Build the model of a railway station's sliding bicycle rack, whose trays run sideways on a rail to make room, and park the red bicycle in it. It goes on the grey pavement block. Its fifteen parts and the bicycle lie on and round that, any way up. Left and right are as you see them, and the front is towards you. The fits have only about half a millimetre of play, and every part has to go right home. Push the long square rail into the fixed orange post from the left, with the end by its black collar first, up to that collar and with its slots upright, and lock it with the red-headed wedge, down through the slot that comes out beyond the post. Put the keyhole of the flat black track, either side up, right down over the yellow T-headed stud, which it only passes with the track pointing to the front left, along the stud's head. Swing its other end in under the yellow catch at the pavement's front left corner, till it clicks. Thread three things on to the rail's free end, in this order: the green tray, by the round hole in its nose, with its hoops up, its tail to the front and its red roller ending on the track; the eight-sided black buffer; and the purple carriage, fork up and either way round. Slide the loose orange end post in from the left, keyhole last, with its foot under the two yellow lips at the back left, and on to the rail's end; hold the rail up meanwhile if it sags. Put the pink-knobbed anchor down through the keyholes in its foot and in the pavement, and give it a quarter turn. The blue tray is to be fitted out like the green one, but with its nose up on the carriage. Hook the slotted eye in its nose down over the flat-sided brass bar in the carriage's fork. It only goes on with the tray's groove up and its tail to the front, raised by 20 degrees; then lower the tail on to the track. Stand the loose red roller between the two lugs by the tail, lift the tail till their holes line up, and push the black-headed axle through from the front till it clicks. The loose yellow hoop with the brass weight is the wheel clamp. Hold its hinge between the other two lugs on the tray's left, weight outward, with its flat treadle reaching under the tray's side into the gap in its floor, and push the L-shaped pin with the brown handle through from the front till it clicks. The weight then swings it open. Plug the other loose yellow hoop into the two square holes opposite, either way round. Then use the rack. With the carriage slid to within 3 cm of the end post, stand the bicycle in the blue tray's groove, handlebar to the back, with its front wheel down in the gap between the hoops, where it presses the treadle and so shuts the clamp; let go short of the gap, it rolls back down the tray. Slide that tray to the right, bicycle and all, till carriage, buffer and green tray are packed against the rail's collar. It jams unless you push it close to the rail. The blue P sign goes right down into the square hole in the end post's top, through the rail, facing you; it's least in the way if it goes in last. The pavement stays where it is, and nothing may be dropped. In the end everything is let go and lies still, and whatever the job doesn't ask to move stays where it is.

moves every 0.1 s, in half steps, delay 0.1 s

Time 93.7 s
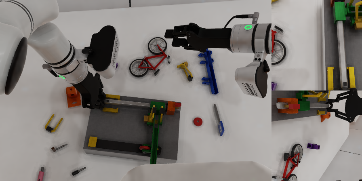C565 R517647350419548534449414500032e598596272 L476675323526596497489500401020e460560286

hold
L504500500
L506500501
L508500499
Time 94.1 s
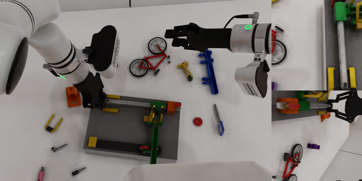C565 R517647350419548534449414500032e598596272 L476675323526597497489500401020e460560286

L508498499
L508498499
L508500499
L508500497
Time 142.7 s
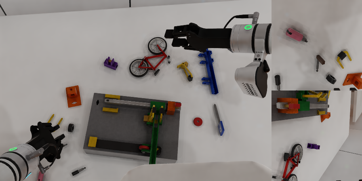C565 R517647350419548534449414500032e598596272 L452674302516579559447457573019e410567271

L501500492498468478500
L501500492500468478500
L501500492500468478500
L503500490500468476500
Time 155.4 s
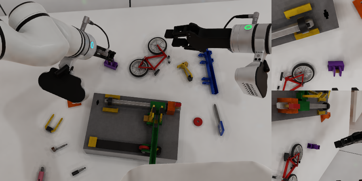C565 R517647350419548534449414500032e598596272 L478666353521587545409500541025e433561284

L498504502
L498504498
hold
L498502498
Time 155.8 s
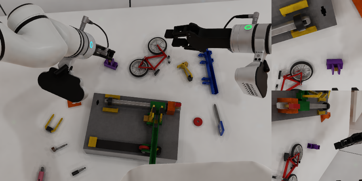C565 R517647350419548534449414500032e598596272 L477667354521587546409500542025e433563284

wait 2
L502530504
L503554508
L506552503
L508540505
L507534511
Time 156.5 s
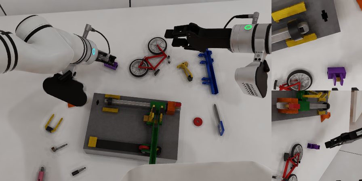C565 R517647350419548534449414500032e598596272 L478676355521587546409500542025e436571283

L505532509
L504522502
L504518504
L503514506
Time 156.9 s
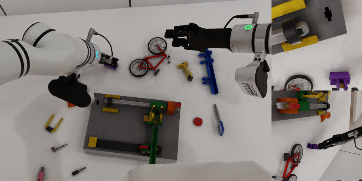C565 R517647350419548534449414500032e598596272 L479681357521587546409500542025e439577283

L503516506
L503514506
L502512504
L502512502500500500496
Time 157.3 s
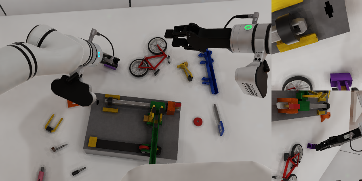C565 R517647350419548534449414500032e598596272 L479683358521587546409500542025e441580282

L502510502
L502506500500500500476
L500502500500500500478
L500502502500500500484
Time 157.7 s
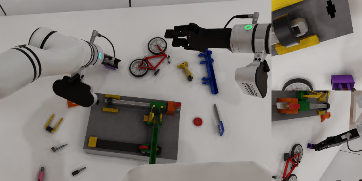C565 R517647350419548534449414500032e598596272 L480684359521586546409500542016e443582281

L500502502500500500484
L500500500498500500484
L498500498
hold
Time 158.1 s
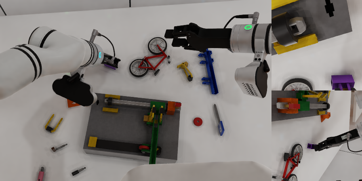C565 R517647350419548534449414500032e598596272 L480684359521587545409500542016e443582281

hold
hold
L498470496
L497440492500498500490
L488426479504494502490
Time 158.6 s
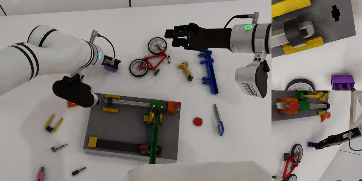C565 R517647350419548534449414500032e598596272 L480682357521587544409502541016e441579282

L486450480504494502490
L484452458502496502490
L481454448500486500490
L480460440502490504490
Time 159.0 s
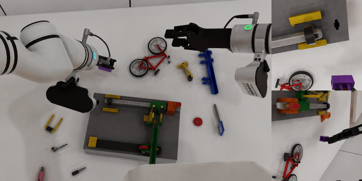C565 R517647350419548534449414500032e598596272 L477672349517587545405502531016e435563284

L481470446502492504490
L482478444502490502490
L479486446500486500490
L481490450500488500490
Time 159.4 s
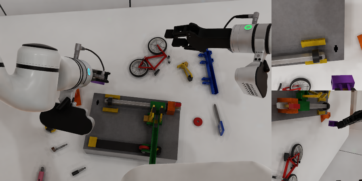C565 R517647350419548534449414500032e598596272 L473667336512588547402501522016e429557283

L487490467500492500490
L495502475500494500490
L498510482502494500490
L502514480500496500490
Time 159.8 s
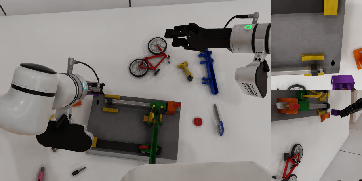C565 R517647350419548534449414500032e598596272 L470667329508588547401501515016e425558281

L506512481
L505508488500498500490
L503508488
L505504492502498498490
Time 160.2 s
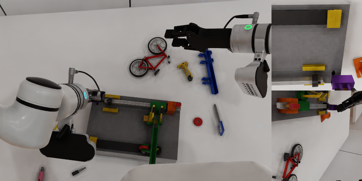C565 R517647350419548534449414500032e598596272 L470670326507588547401501513016e425561281

L510502497
L516502500
L514500501
L508498503
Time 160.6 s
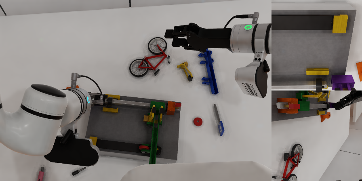C565 R517647350419548534449414500032e598596272 L472671324507588548401502512016e425563281

L506496505
L508496505
L506496505
L504498504
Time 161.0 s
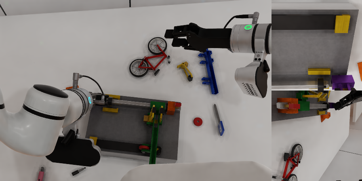C565 R517647350419548534449414500032e598596272 L472671324507588548401502512016e426563281

L504498504
L504498504
L502498502
hold
hold
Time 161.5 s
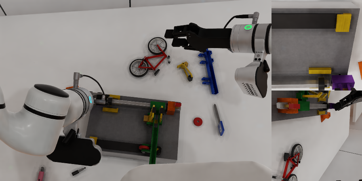C565 R517647350419548534449414500032e598596272 L473670325507587548401502512016e426563281

L502498502
L502498502
L502498502500502500490
hold
L502498502
hold
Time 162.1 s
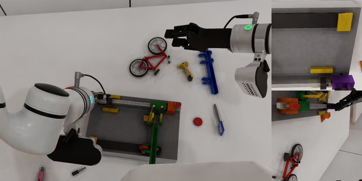C565 R517647350419548534449414500032e598596272 L473670325508588548401502513016e426563282

L502498500
hold
L504500500
L506502499
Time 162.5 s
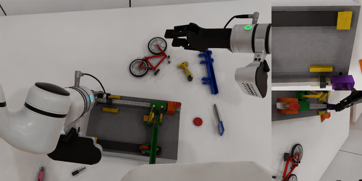C565 R517647350419548534449414500032e598596272 L473670325507587548401501513016e427563282

L506500499
L504500498
L504500498
L506500499
